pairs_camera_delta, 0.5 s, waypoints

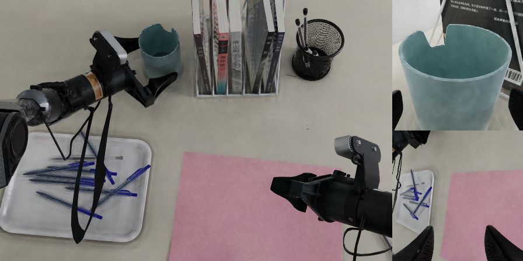R 147 89 743, -65 -12 75, 71 25 66, 47. L -82 -138 939, 76 -42 50, 61 71 -34, 99. Camera 853, -2 -40 -92

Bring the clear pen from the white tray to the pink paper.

R: position x=+0 y=+0 z=+0 grip=-1 | L: position x=-52 y=+42 z=-35 rotation rx=+1.7 ry=-10.0 rz=+1.8 grip=+1
